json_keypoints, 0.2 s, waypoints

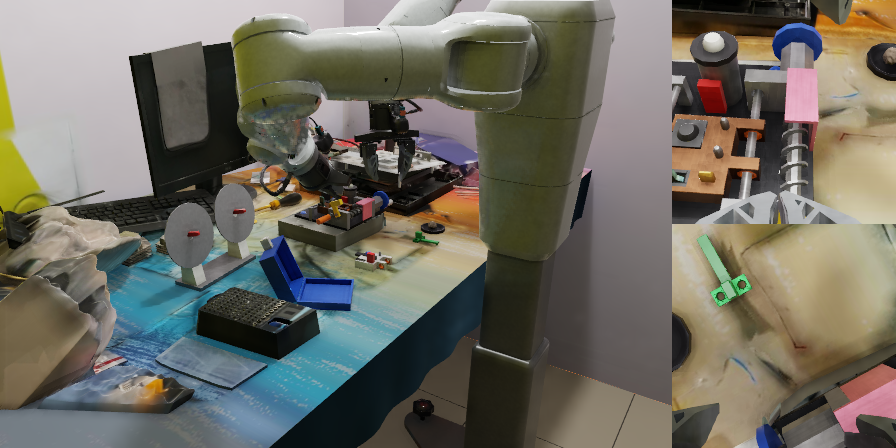R 328 -100 138, -13 9 -99, 54 84 1, 59. L 369 37 119, 2 -75 -67, -100 -3 0, 0. Camera -335 999 522, 55 -75 -36, -81 -59 -1
{"right": {"points": [343.3, -110.9, 256.5, 306.9, -133.4, 137.7, 349.6, -67.2, 138.2]}, "left": {"points": [366.7, 126.3, 199.2, 359.3, 36.6, 119.3, 379.2, 37.2, 119.3]}}

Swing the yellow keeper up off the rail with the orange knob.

{"right": {"points": [351.6, -88.9, 256.0, 329.6, -120.2, 135.4, 362.6, -47.2, 137.0]}, "left": {"points": [362.3, 127.5, 198.4, 354.8, 38.0, 118.2, 374.8, 38.6, 118.2]}}
